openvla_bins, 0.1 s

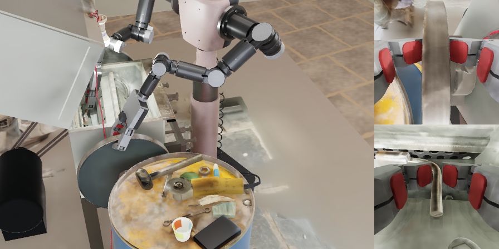R -542 -95 2546, -28 80 54, -26 -60 75, 12. L -317 91 2015, -50 75 43, -24 -59 77, 12. Base. Head -10 60. Camera 1378, 0 -79 -61

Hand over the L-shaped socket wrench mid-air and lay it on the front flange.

127 127 128 129 127 130 27 129 128 128 128 128 128 25 128 128 128 128 128
